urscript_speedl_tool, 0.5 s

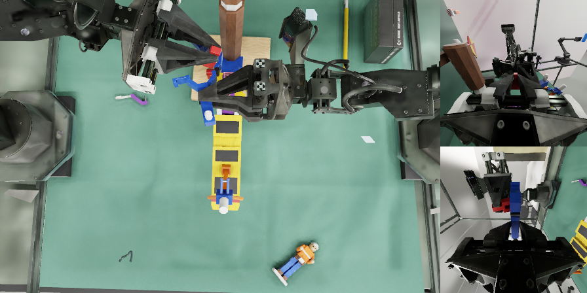R -33 494 160, -100 0 0, 0 100 0, 20. L -28 453 214, 97 2 -25, -25 4 -97, 10. Camera 795, -3 98 17, 100 3 0

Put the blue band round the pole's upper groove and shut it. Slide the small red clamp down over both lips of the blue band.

speedl(in_tool([-0.006, 0.000, 0.000, 0.00, -0.01, -0.01]), a=5) # right
rq_move(234) # right
speedl(in_tool([0.001, -0.007, 0.018, 0.00, 0.00, 0.00]), a=5) # left
rq_move(232) # left
